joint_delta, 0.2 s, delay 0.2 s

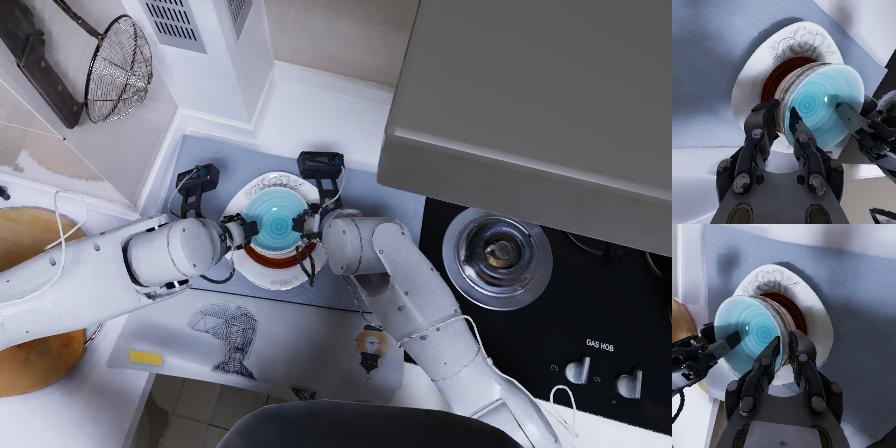R joints -45 -91 46 -79 -51 33 66, 491 105 82, 39 46 -80, 28 -89 -37, 11. L joints 1 -32 16 -108 -51 41 -3, 459 204 80, 46 -22 -86, 27 -89 37, 13. Camera 193 15 957, 32 4 -95, 12 -99 0

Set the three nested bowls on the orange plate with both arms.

R505500502501502501510526 L499509500498504494496526
